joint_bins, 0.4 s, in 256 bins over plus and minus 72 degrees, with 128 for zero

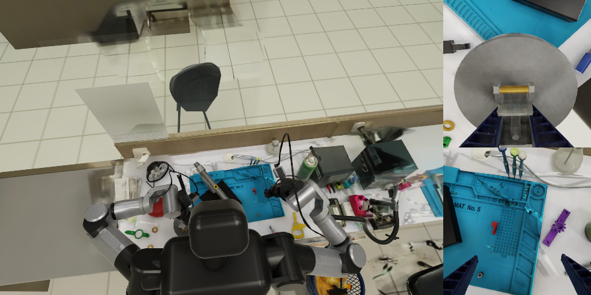R joints 3 -60 -19 -139 -63 84 -71, 338 -317 179, 53 15 -83, 26 -97 -1, 103. L joints -64 62 -63 -132 78 83 46, 233 125 104, -4 -12 -99, -63 -76 12, 32. Camera -83 -35 1323, 50 -3 -86, -11 -99 -2

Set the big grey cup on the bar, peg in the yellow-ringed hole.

128 128 128 128 128 128 128 255 129 135 147 148 163 117 158 0
